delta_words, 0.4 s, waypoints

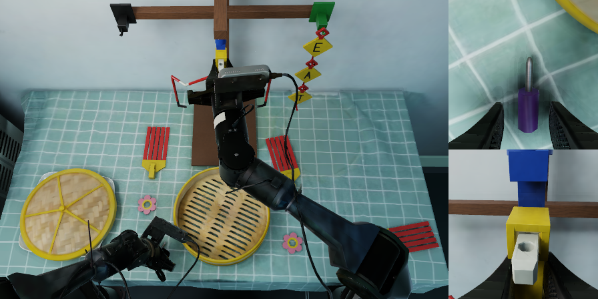R -13 536 426, -11 8 99, 99 2 11, 18. L -195 928 115, 3 100 8, 88 1 -47, 33. Camera 949, -1 91 41, 100 1 0

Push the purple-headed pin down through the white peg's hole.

R up 1 tipaway 0 close 14 L right 1 down 5 away 1 tipnear 1 close 1
